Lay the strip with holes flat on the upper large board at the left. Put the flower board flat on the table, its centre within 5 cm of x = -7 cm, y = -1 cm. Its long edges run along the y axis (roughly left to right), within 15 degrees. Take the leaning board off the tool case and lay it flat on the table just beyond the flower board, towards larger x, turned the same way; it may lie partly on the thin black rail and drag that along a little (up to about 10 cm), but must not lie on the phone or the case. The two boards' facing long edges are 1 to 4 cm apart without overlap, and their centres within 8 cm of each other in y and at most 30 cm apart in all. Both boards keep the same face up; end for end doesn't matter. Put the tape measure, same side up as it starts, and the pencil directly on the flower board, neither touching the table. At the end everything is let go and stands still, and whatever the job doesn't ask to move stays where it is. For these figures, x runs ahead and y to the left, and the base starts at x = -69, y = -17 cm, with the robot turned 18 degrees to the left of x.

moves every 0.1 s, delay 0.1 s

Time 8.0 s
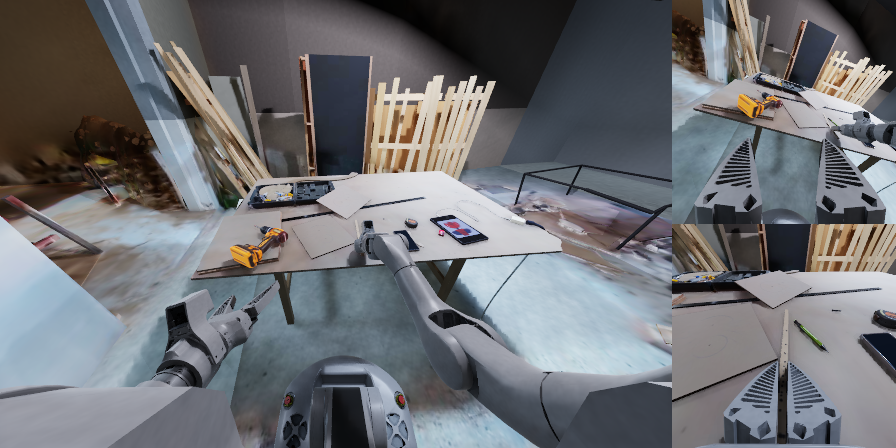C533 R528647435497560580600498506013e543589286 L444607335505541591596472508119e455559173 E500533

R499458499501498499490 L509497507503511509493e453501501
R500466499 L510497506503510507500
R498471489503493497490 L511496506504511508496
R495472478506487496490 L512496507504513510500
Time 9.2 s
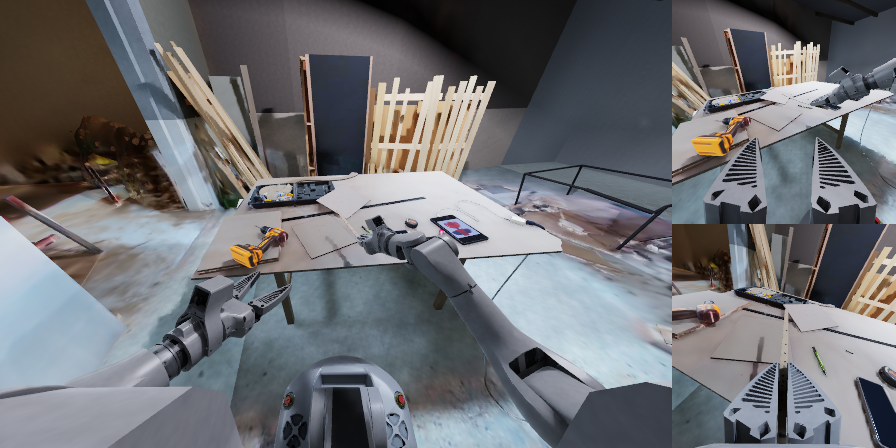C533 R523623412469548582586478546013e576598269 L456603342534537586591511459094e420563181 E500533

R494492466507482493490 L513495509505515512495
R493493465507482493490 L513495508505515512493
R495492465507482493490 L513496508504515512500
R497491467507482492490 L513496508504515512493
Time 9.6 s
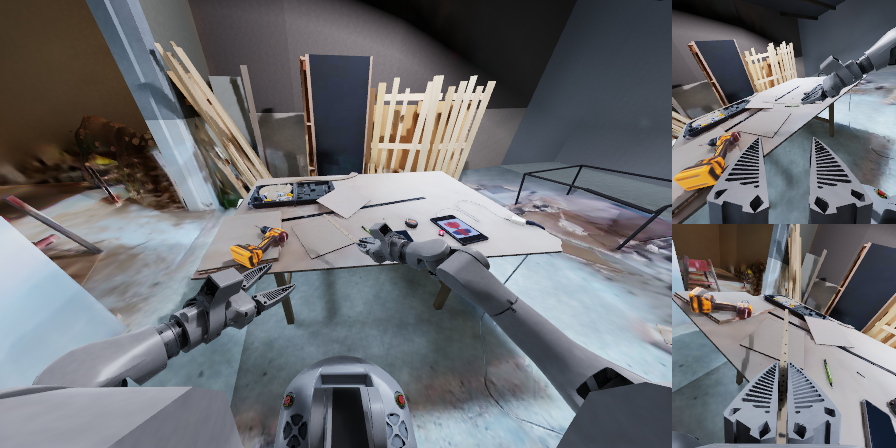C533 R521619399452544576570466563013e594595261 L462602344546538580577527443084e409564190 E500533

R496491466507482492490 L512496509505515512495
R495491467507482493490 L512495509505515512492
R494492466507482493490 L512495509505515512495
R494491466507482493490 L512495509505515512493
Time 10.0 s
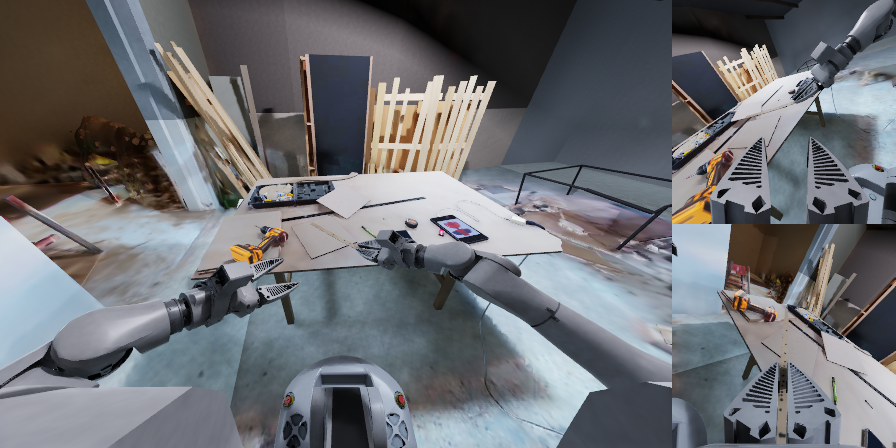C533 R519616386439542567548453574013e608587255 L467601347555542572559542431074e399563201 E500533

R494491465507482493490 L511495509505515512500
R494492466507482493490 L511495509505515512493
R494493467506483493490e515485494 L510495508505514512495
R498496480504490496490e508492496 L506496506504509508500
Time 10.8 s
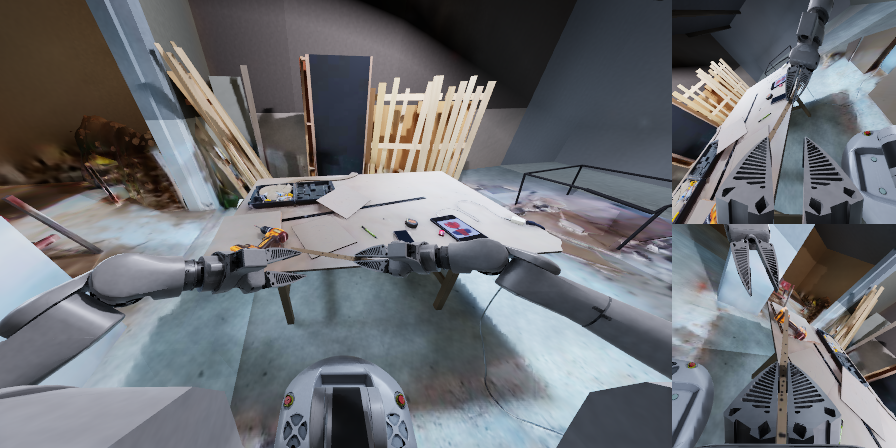C533 R515610365423544546511438578013e620576251 L475599351564551558522559422058e386558222 E500533

R499496490503495498490 L505498503502507505500
R498496491502495498490 L506498504502507506500
R497498491501495498490 L506498504502506505500
R498497494502496499490 L504499503502505504500
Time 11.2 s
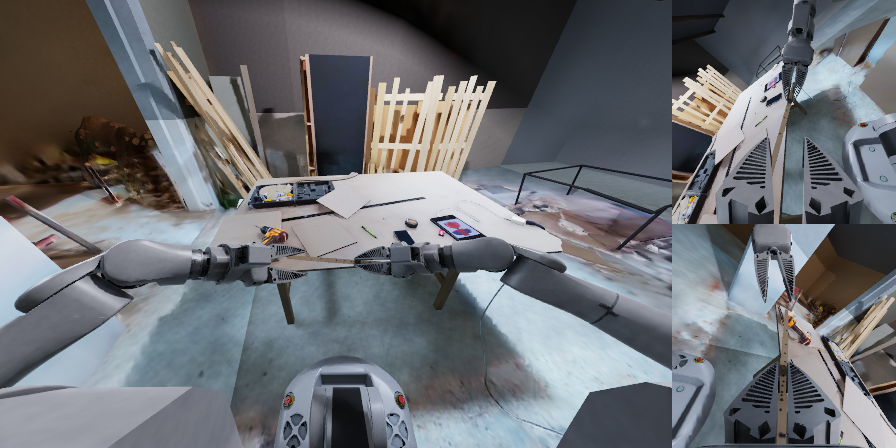C533 R515609361421545541503435576013e622574251 L477599352565555553511562423058e383556228 E500533

R499497496502497499490 L503499502502505504500
R500498498 L502499501501504503500
L503499502501504503493
L504499502501505504493
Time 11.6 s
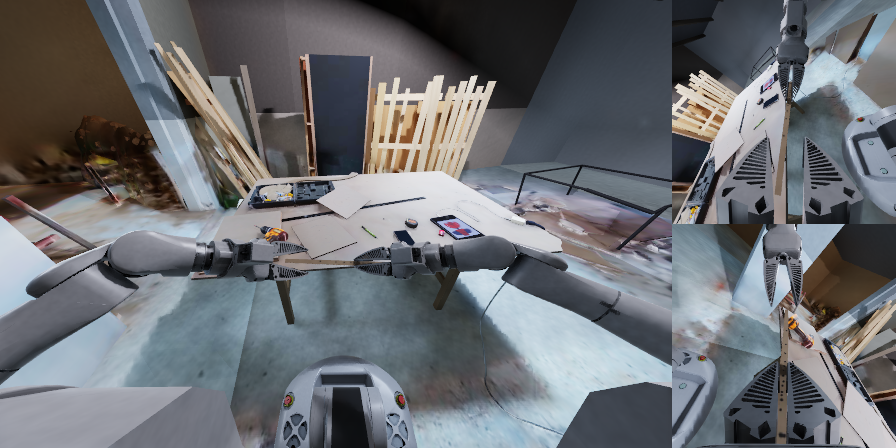C533 R515609360420545539500434575013e622573251 L478598353565556551504564423057e382554232 E500533

L504499502501505503500
L503499501501503502500
hold
hold
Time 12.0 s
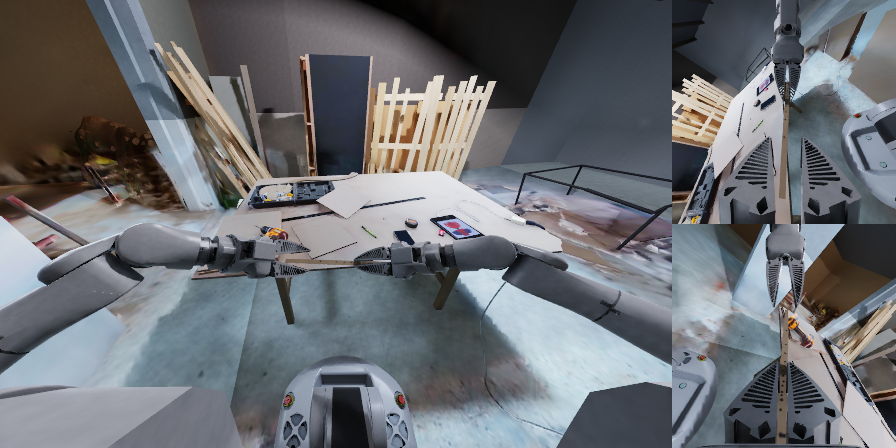C533 R515609360420545539500434575013e622573251 L479598353565558548498565424051e381552236 E500533

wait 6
L503507506
L506514513
L502508513
L501505513
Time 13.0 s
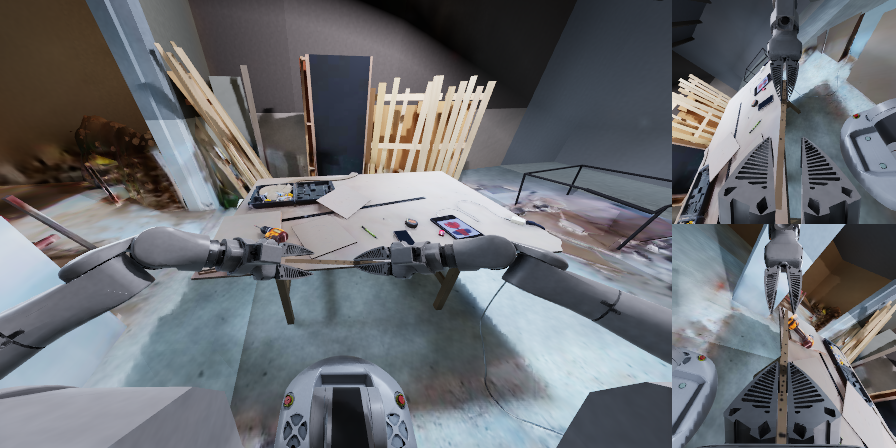C533 R515608360420545539500434575013e622573251 L481602355566559547498564423051e381551240 E500533

L503508512
L502507513
L501503511
L500502509501500501500
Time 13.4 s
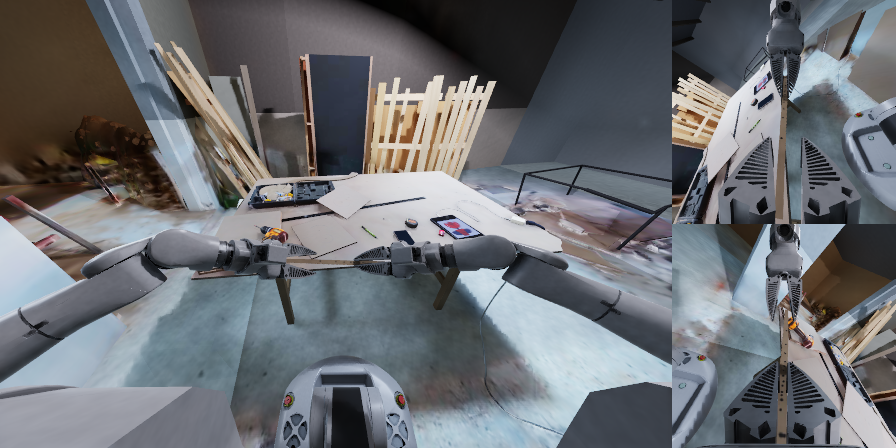C533 R515608360420545539500434575013e622573251 L483606358566559547498564423051e380551244 E500533

L500503508
L500503508
L500502508
L500502507
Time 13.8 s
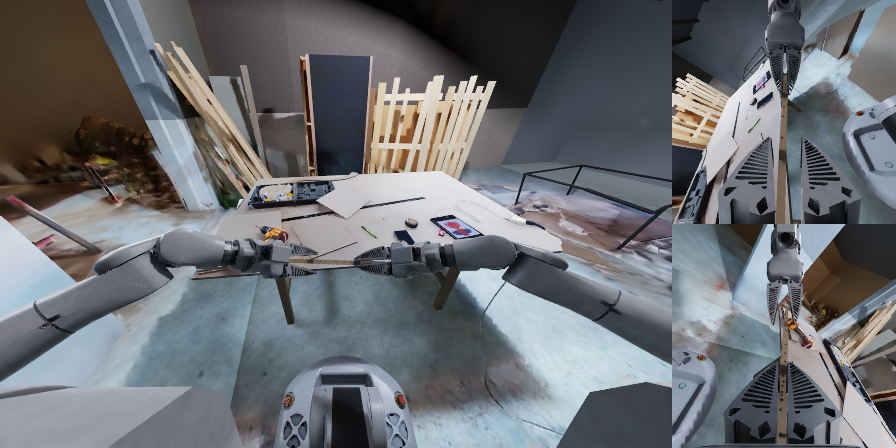C533 R515608360420545539500434575013e622573251 L484608360565559547497564424051e380551247 E500533

L500502507
L500502506
L499501506
L499500505501500500492
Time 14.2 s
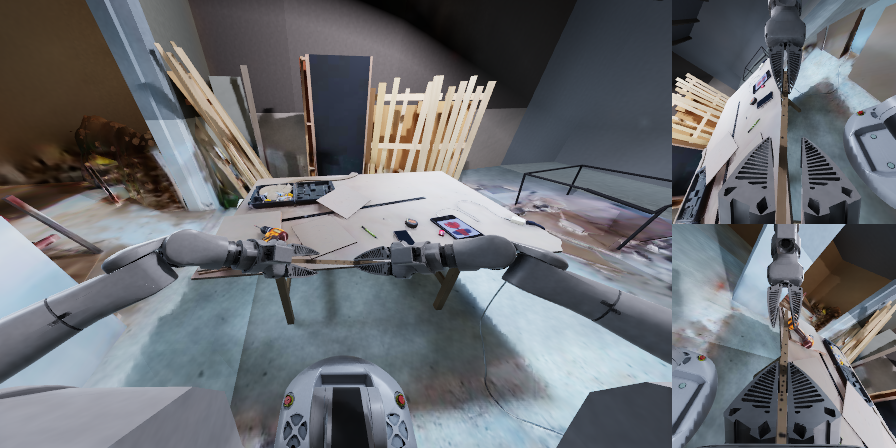C533 R515608360420545539500434575013e622573251 L484609362565559547497564424051e381551249 E500533

L499499503501500500492
L499498503501500500484
L499499502500500500484
L499499502500500500484
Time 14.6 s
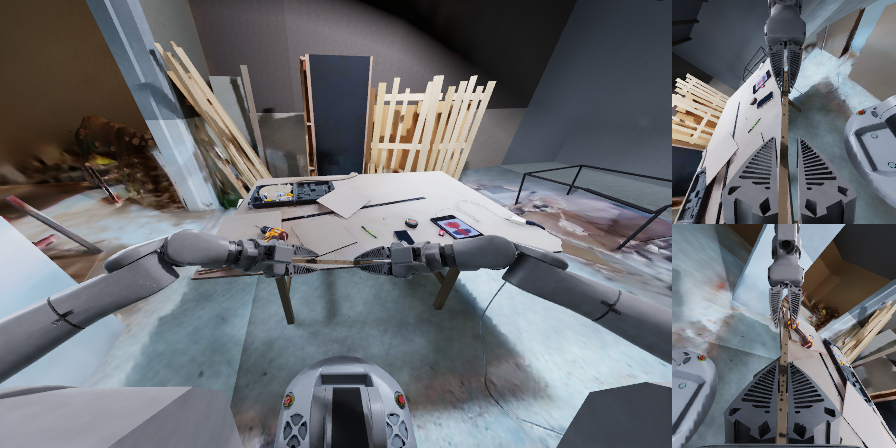C533 R515608360420545539500434575013e622573251 L484609362565559547496565424032e381551249 E500533

L499500501500500499484e501504499
L500500500500500499486e501504498
L500500500500500500490
L500500499500500500491
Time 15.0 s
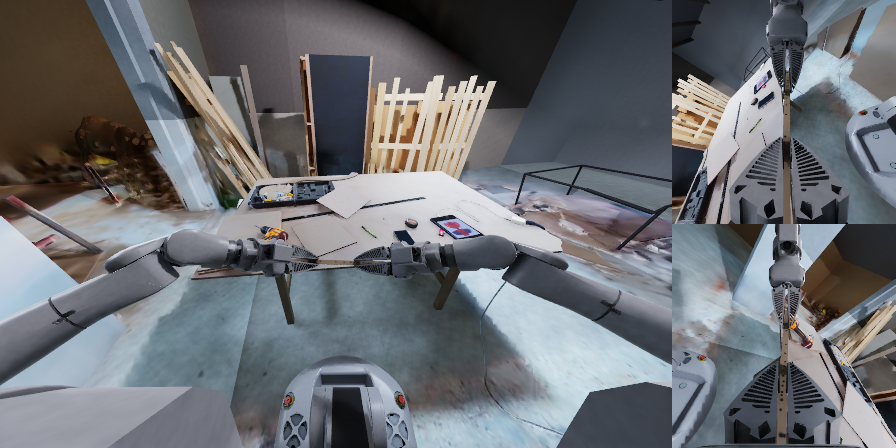C533 R515609360420545539500434575013e622573251 L484609363566559547497565424012e381552249 E500533

L500500499500500500495
L500501500500500500495
L500501500500500500495
hold
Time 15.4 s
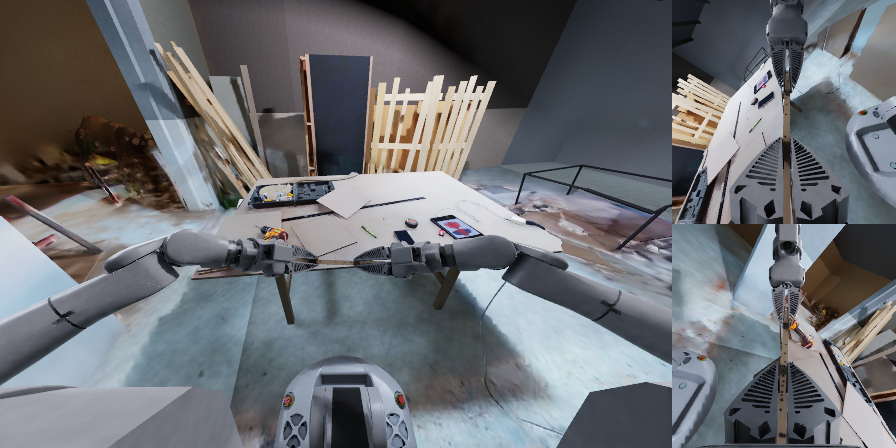C533 R514608359420545539500434575013e622573251 L484609363566559547497565424012e381552249 E500533

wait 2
R500500500500500500528
R500500500500500500528
R500500500500500500522
hold
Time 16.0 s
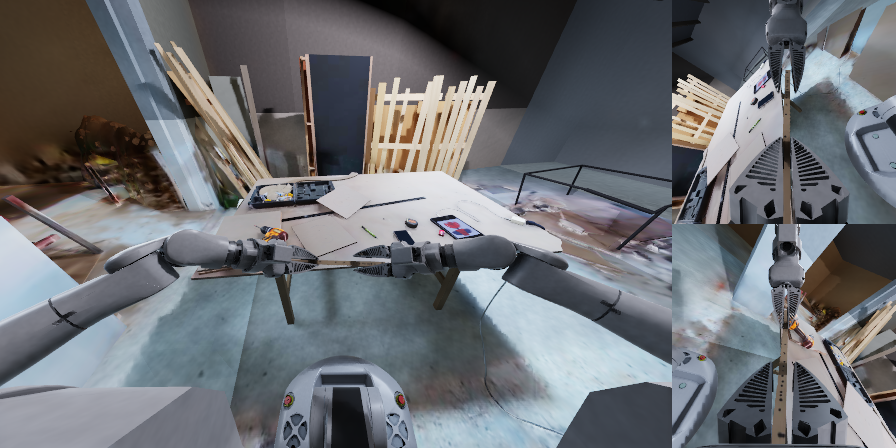C533 R514608359420545539500434575038e622573251 L484609363566559547497565424012e381552249 E500533

hold
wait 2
R505492493
R509485487
R511485476 L492498505499496499490
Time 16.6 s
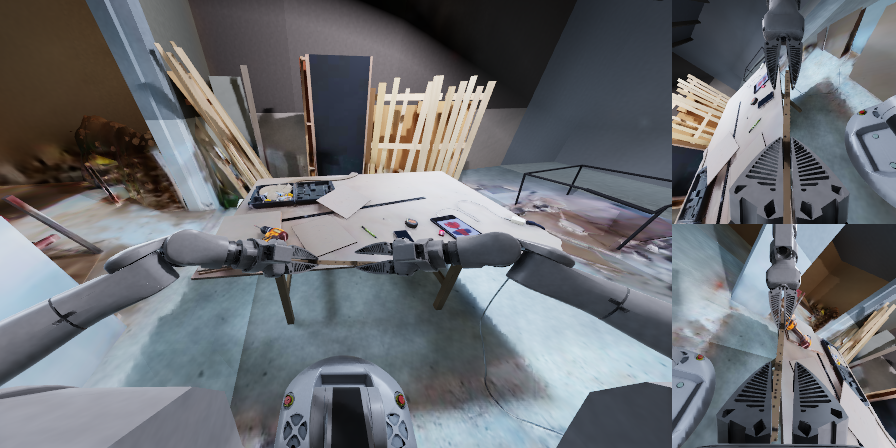C533 R516604360420544540500433574039e623572250 L484609363566559547497565424012e381552249 E500533

R512484472e504493473 L484497510498493498490
R508493474497499500500e498502477 L486498508498493497490
R505499479496500501500 L480499511497490496490
R506495484 L472497516496487495490
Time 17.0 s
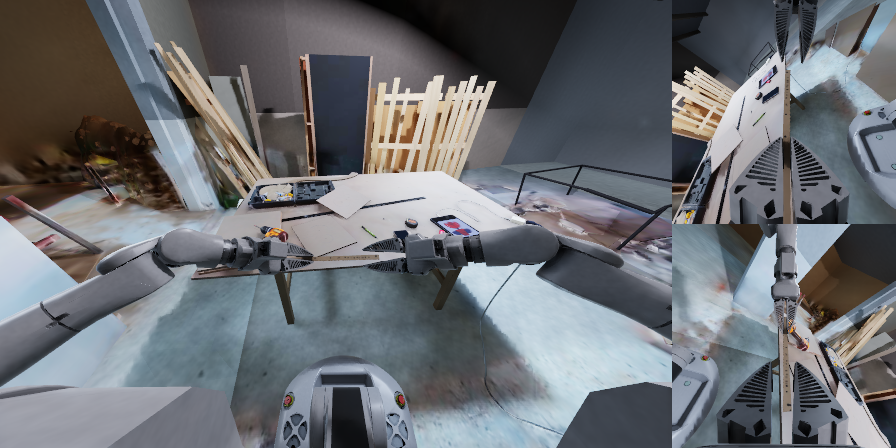C533 R521596352420545540499432574039e626568243 L479608366563558552504564423012e381553247 E500533

R505496486 L475498514497488495490
R502502490 L475499515497488495490
R500504495 L471498517496486495490
R500504497 L473497516497488496490
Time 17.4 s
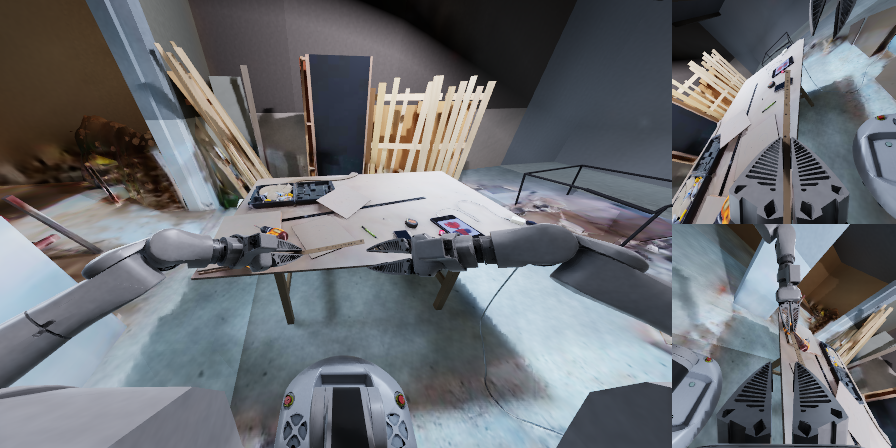C533 R522594349420545540500433575039e625568239 L468606373557556560522560423012e382555243 E500533

R500503497 L474497515497488495490
R500503497 L471497517496486494490
R500503497 L473497516497487495490
R500502499 L473495517498487496490
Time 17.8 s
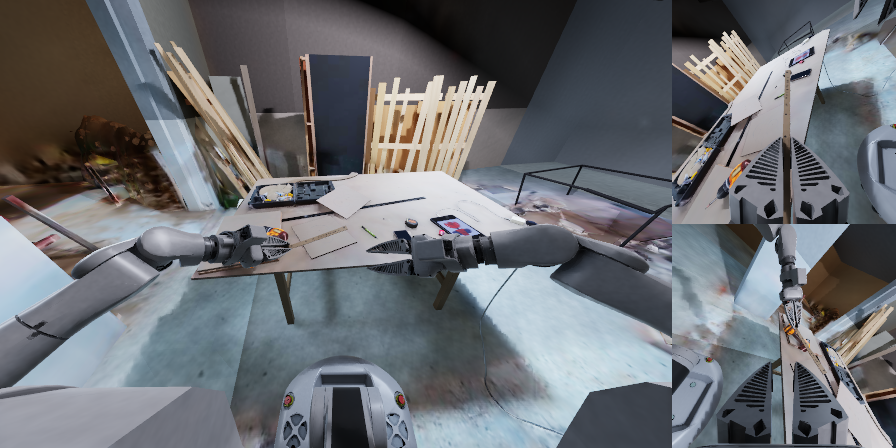C533 R522595349420545540500434575039e625568239 L457606379550556566539554425012e383558241 E500533

L470495519497486495490
L475494516497488495490
L473495517498488495490
L469496519497486495490
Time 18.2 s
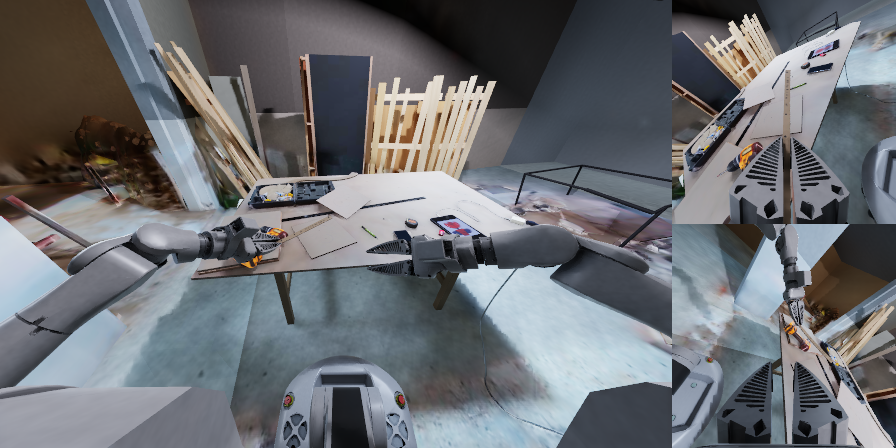C533 R522595349420545539500434575039e625568239 L447605386541556572554548431012e384560242 E500533

L473497517497488496490
L474498517498488496490
L471500519497486495490
L474500516497488495490
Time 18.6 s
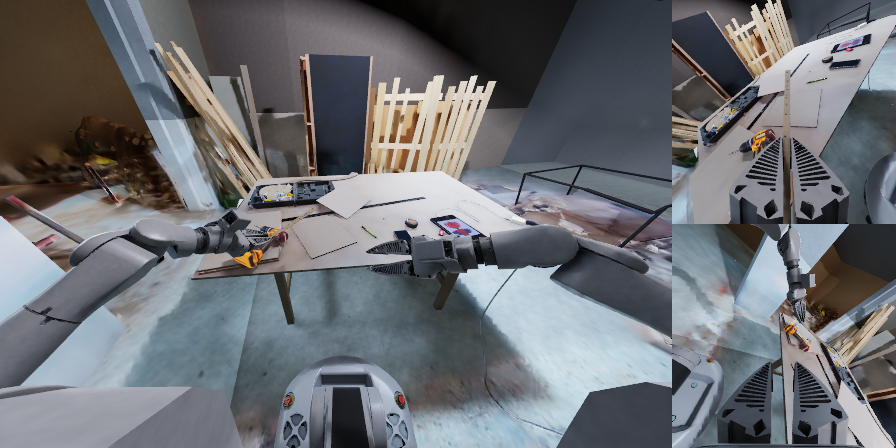C533 R522595348420545539500434575039e625568239 L435605393531557576568542440012e385563245 E500533

L474499517498488495490
L471501518497486495490
L475501516497488495490
L474500517498488495490
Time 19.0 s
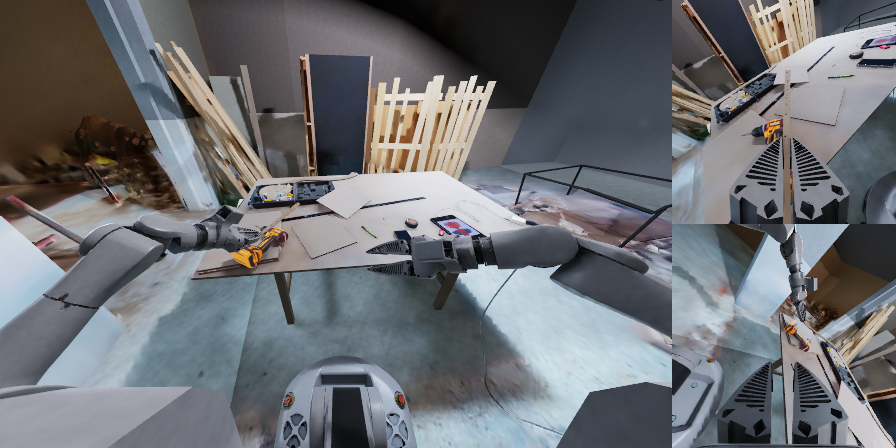C533 R522595348420545539500434575039e625568239 L424606399521559578580535452012e387567250 E500533

L471504518497486495490
L476503516497488495490
L476502517498489495490
L472505518498487495490
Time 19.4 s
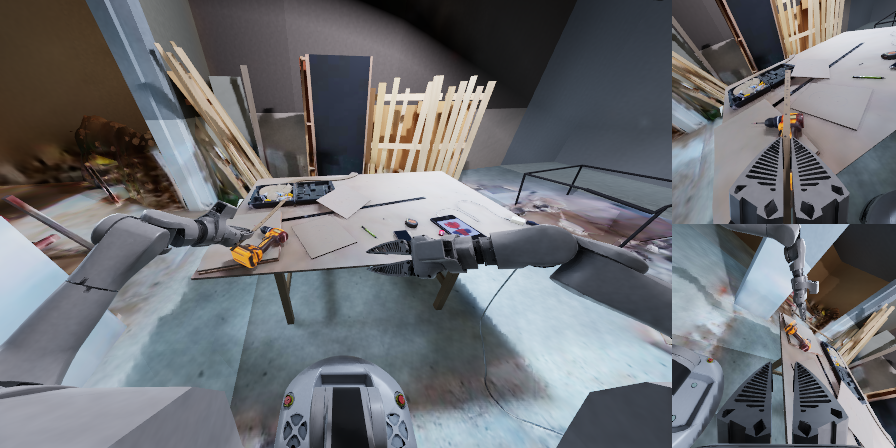C533 R522595348420545539500434575039e625568239 L413608406511561579589528465012e390570257 E500533

L475505516498488495490
L475506517497488495490
L472508518497487495490
L474505517498488495490
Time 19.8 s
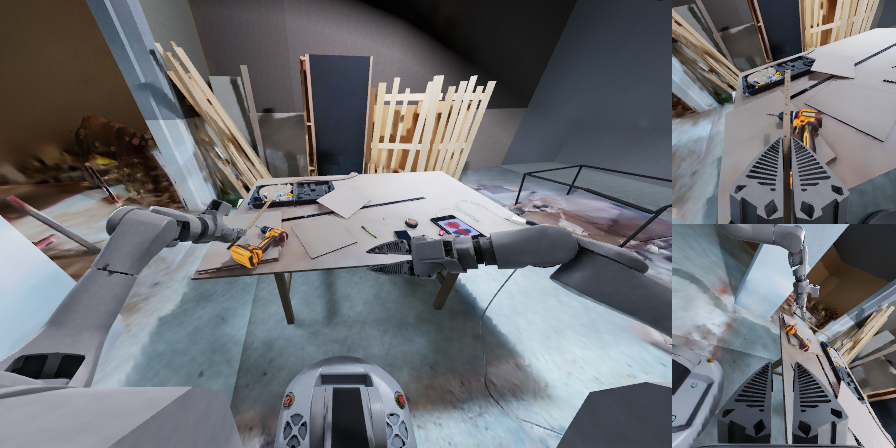C533 R522595348420545539500434575039e625568239 L402612412502563577596521480012e393573265 E500533

L474507517498488495490
L472510518497486495490
L475508516497488496490
L476507517497488495490e508494525
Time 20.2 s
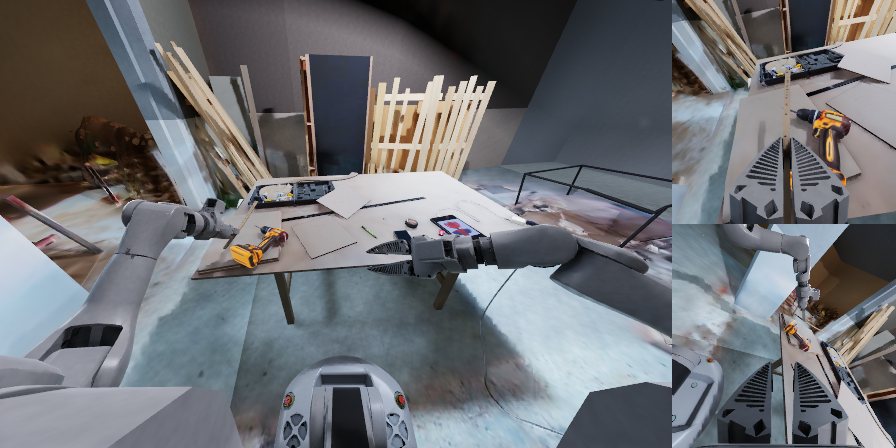C533 R522595348420545539500434575039e625568239 L390616418493566574599514497012e398574274 E500533

L472509518497487495490
L476508516498488495490
L476508517498488495490
L472508518497487495490
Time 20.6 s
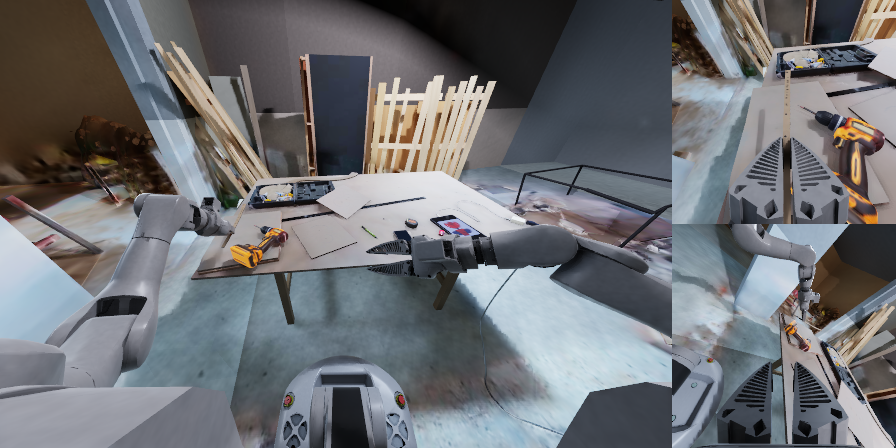C533 R522595348420545539500434575039e625568239 L379621424485570569599508513012e402571284 E500533

L474505518498488496490
L477508518499488496490
L476513518498488495490
L481511515498491496490e503474524
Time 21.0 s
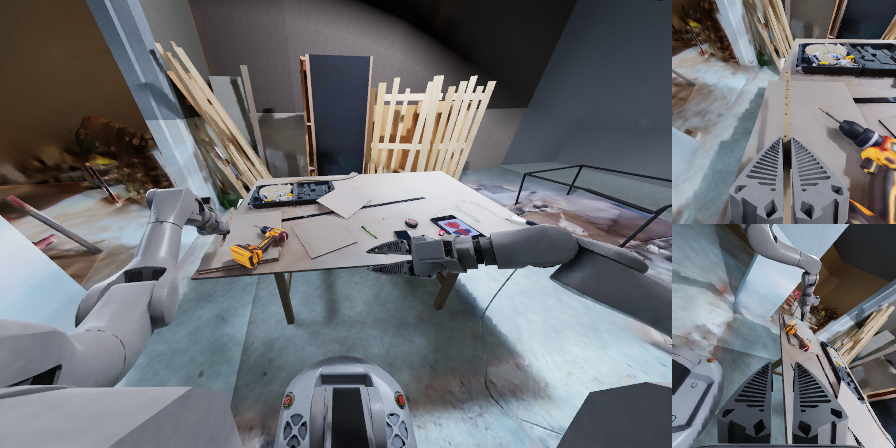C533 R522595348420545539500434575039e625568239 L368627430477574563595504530012e406566295 E500533

L489513511500495498490
L493519505501497499490
L495522502
L498513501499499499490
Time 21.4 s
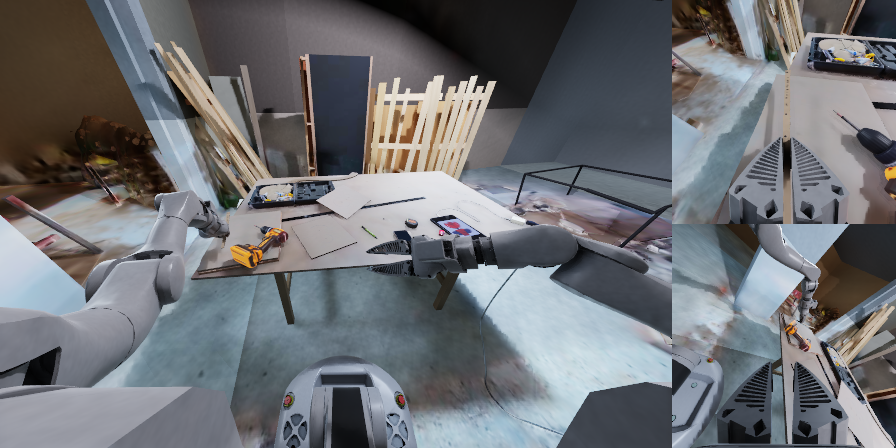C533 R522595348420545539500434575039e625568239 L364634433475575561593501537012e407561300 E500533

L500510501
L500509502
L500511501
L500509501
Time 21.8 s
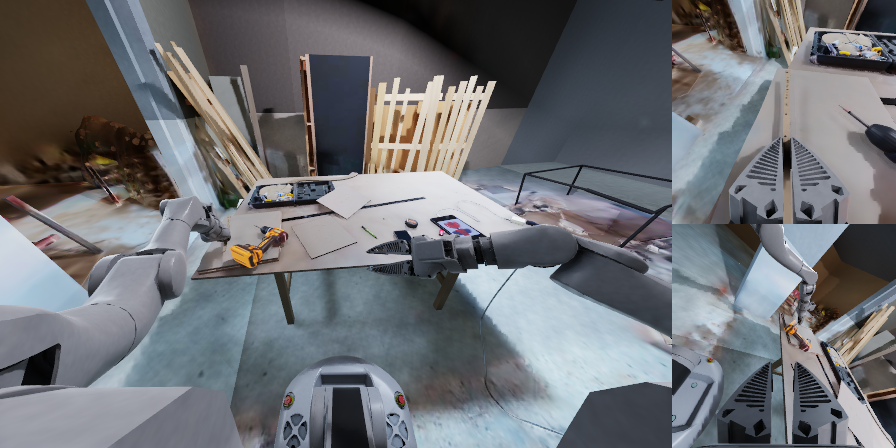C533 R522595348420545539500434575039e625568239 L364639433475576560593501537012e408559302 E500533

L501506501
L501504500
L500504500
L500506500
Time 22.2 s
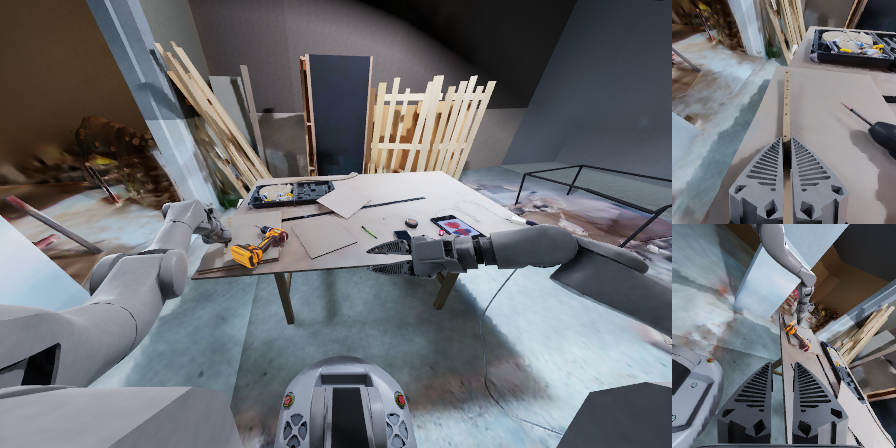C533 R522595348420545539500434575039e625568239 L364642433475576560593501537012e408559302 E500533

L500507499
L500504501
L500502501
L501500501501500500522
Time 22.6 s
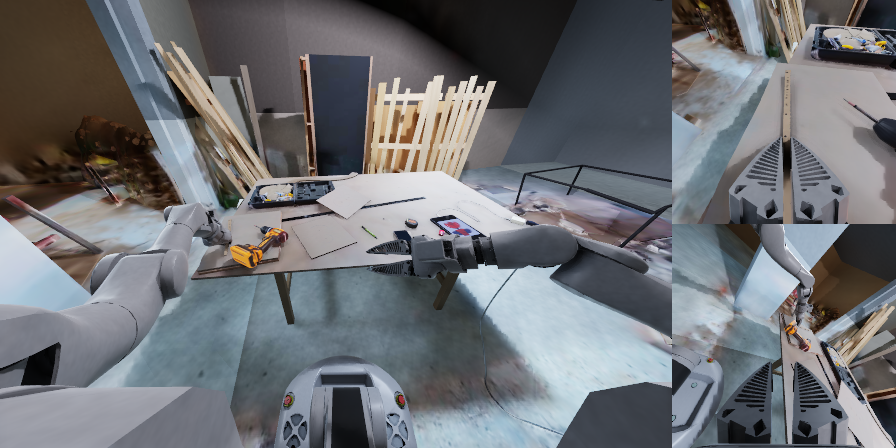C533 R522595348420545539500434575039e625568239 L363644433475576560593501537012e408559302 E500533

L501499501501500500522
L500501499500500500519
hold
hold
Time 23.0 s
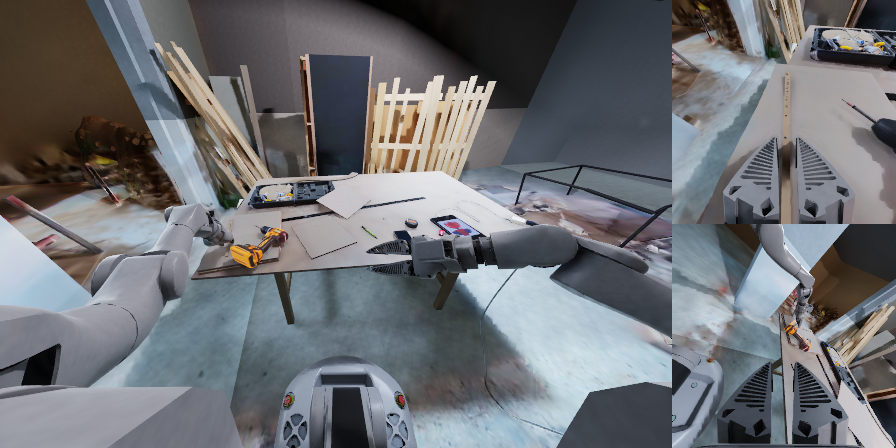C533 R522595348420545539500434575039e625568239 L364644433475576560593501537032e408560302 E500533

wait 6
L500487498
L501474497
L501463495
L503458493
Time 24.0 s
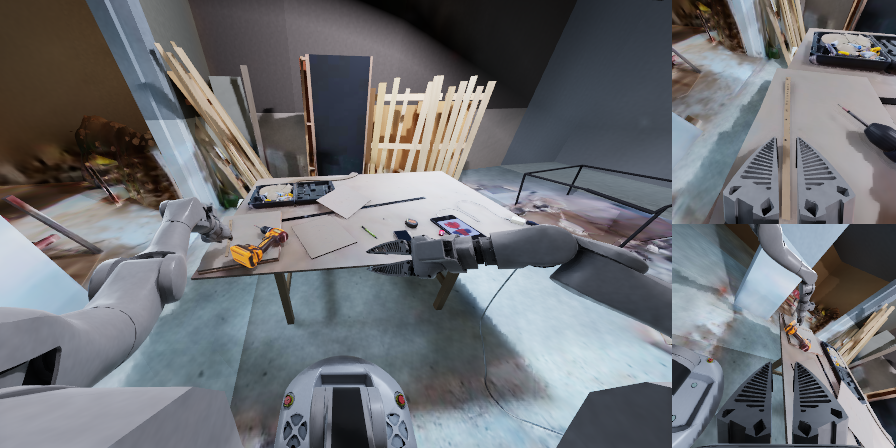C533 R522595348420545539500434575039e625568239 L364637433475576560593501537033e408561301 E500533

L504452491
L505450489
L505449487
L506449486
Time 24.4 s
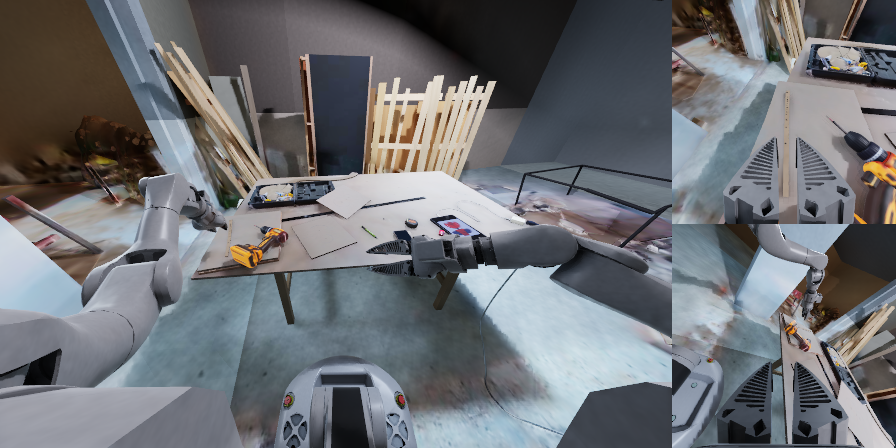C533 R522595348420545539500434575039e625568239 L366618428475576560593501537033e406561298 E500533

L506457490
L497462486e469473485
L492473488e479480489
L491484493e489489494
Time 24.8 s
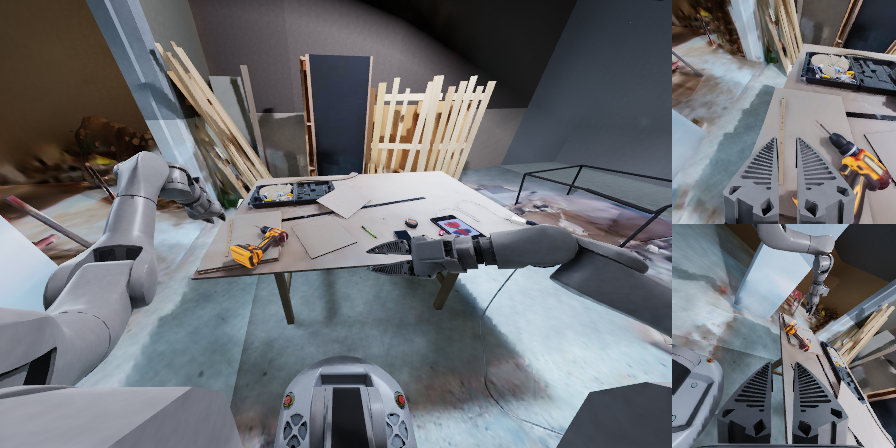C533 R522595348420545539500434575039e625568239 L369606425477576560593499536033e400556295 E500533

L494493499
L499497502
L501498502
L501498502
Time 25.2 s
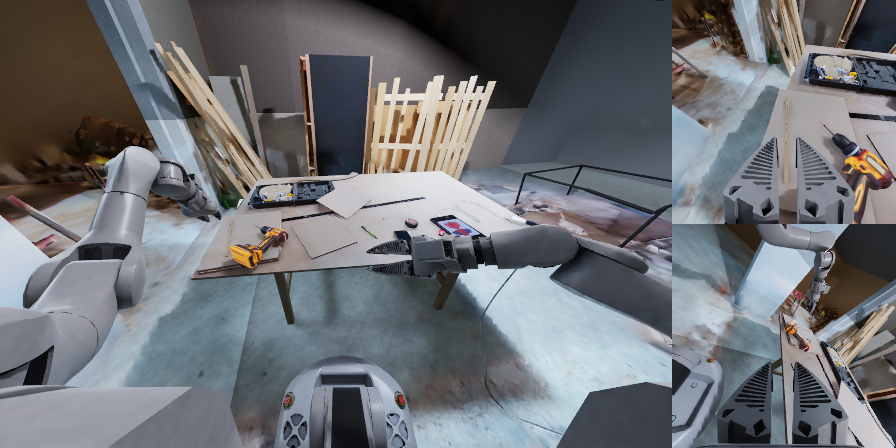C533 R522595348420545539500434575039e625568239 L367603424475576560593501537033e397554294 E500533

L501498502
L501499501
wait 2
B505501498
B510501496
B514502495
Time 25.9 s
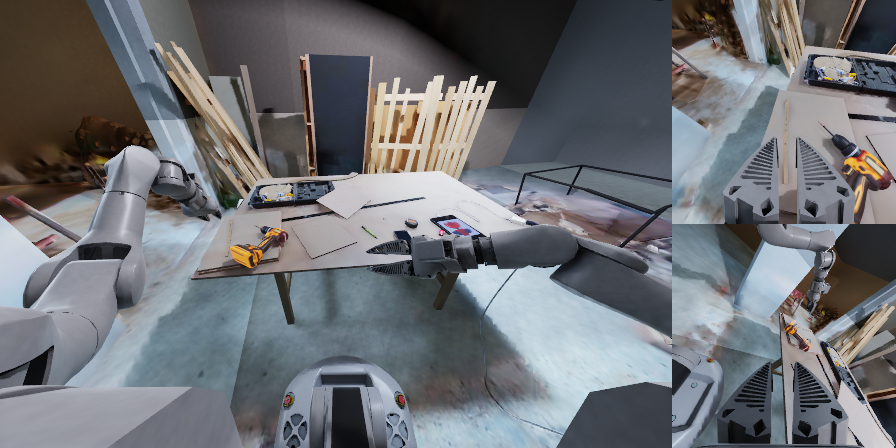C533 R522595348420545539500434575039e625568239 L367603424475576560593501537033e397554295 E500533

B518503494
B521504494
B521505493
B522505493
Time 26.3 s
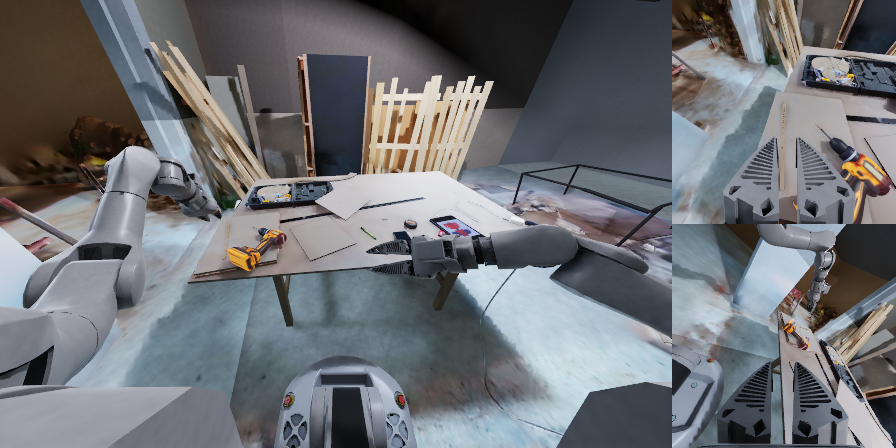C533 R524596348420545539500434575039e626569239 L369604424475576560593501537033e398555294 E500533

B522505493
B522505493
B522505493
B522505494
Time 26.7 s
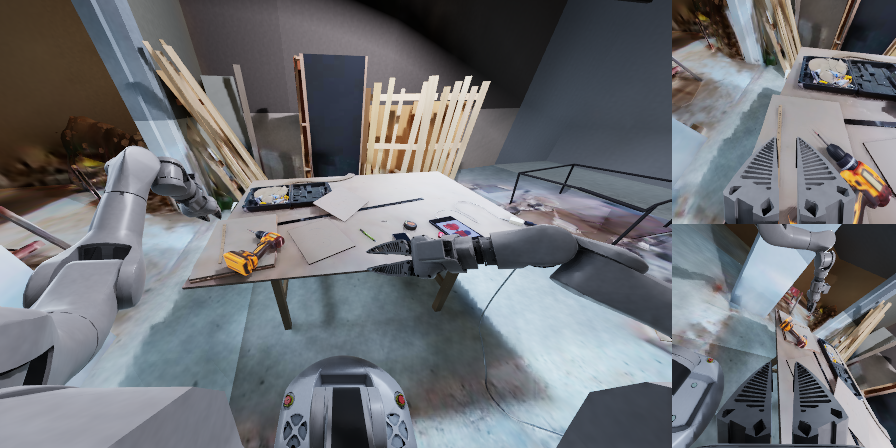C534 R526596347420545539500434575039e629569238 L370604422475576560593501538033e401555292 E500533

B522505494
B522505493
B522505493
B522505493
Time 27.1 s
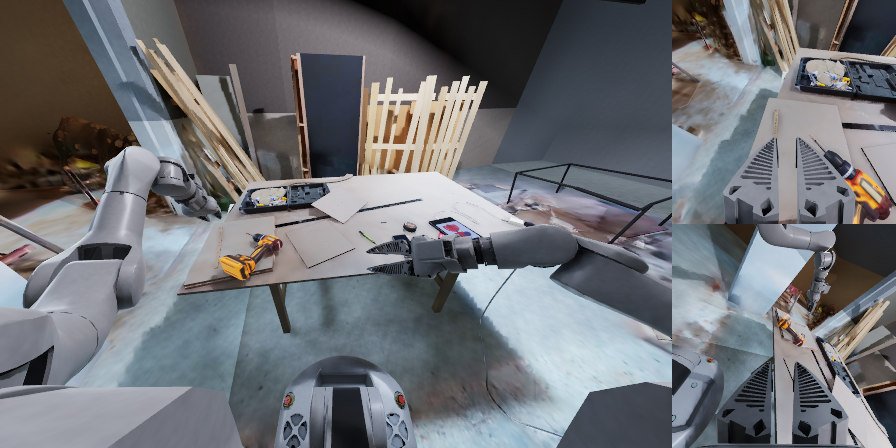C533 R520596343420545539500434575039e623569234 L365604419475576560593501537033e395555289 E500533

B522505493
B522505493
B522505493
B522505493
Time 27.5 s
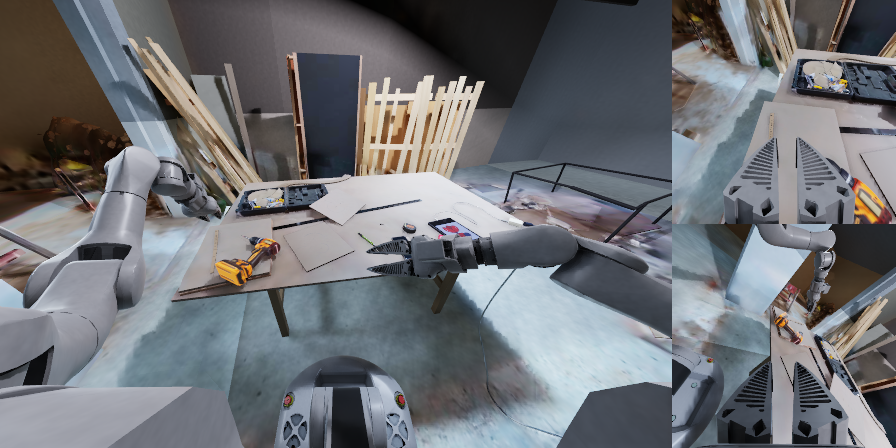C533 R525595347420545539500434575039e628569238 L370603423475576560593501537033e399554293 E500533

B522505493
B522505494
B522505494
B522505493
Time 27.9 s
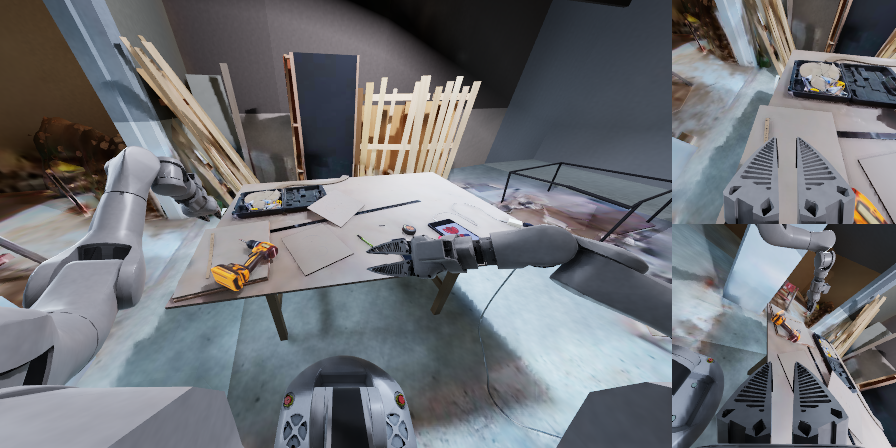C533 R522596350420545539500434575039e625570241 L368604426475576560593501537033e397555296 E500533

B522505493
B521505493
B521505493
B521505493
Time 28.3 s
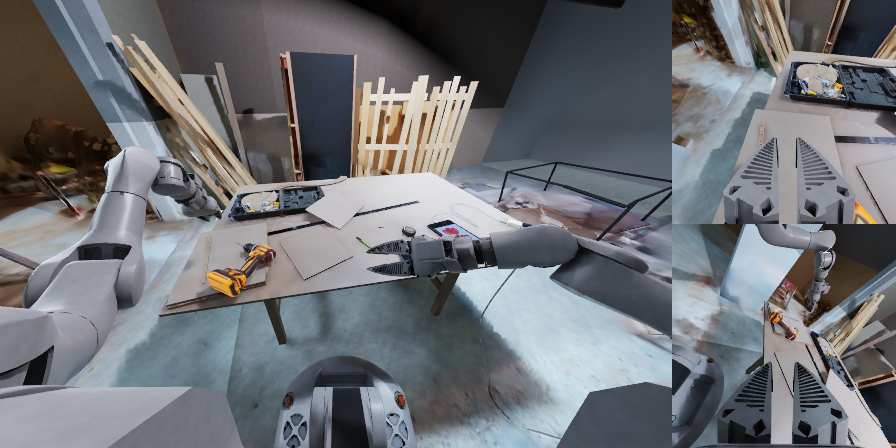C533 R525598349420545540501434575039e627571238 L371606426476576560593501536033e400557295 E500533

B522505493
B522505494
B522505494
B522505493
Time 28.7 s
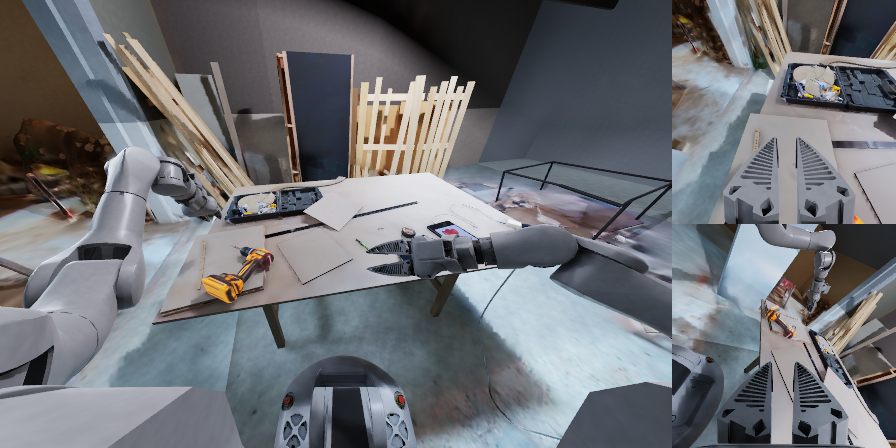C533 R523596350420545539500434575039e626569240 L368603425475576560593501537033e398555295 E500533

B522505493
B522505493
B522505493
B522505493
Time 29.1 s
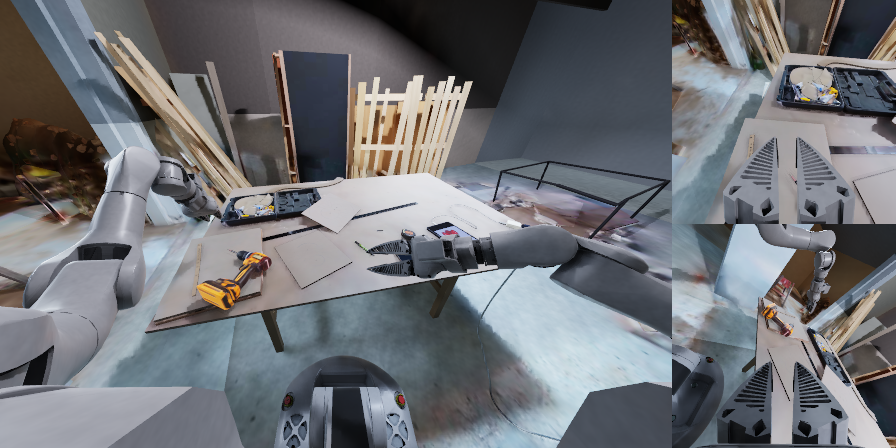C533 R522594349420545540500434575039e624567238 L367602425475576560593501537033e396553295 E500533

B522505493
B522505494
B522505494
B521505493
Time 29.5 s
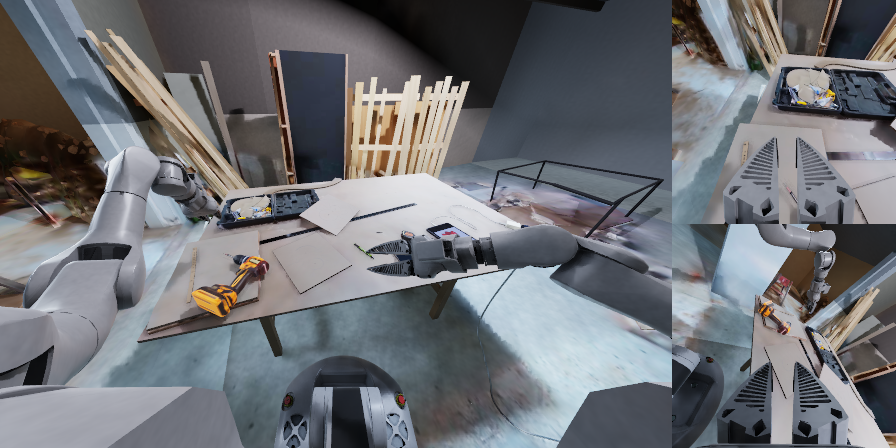C533 R523595347420545539500434575039e626568238 L368603423475576560593501537033e398554293 E500533

B521505493
B521505493
B522505493
B522505493
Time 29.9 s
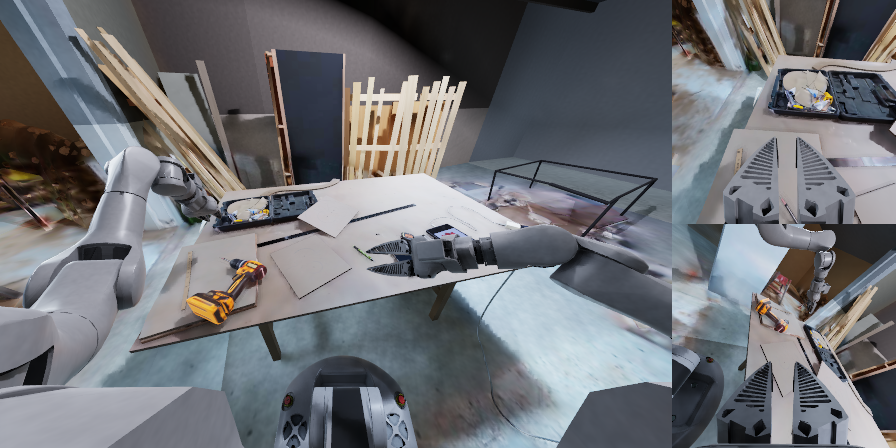C533 R522594349420545540501434575039e624567239 L368602427476576561593501536033e397553297 E500533

B522505493
B522505494
B522505493
B522505493
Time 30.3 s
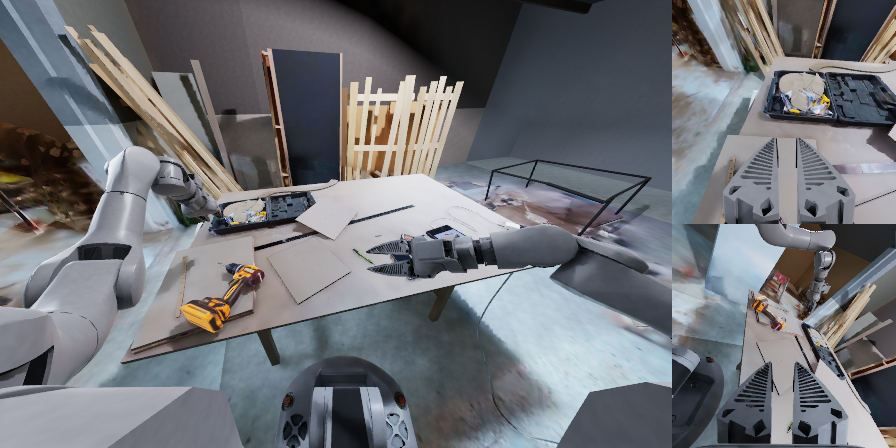C534 R521596347420545539500434575039e624569238 L366604422475576560593501537033e396555293 E500533

B522505493
B522505493
B521505494
B521505494
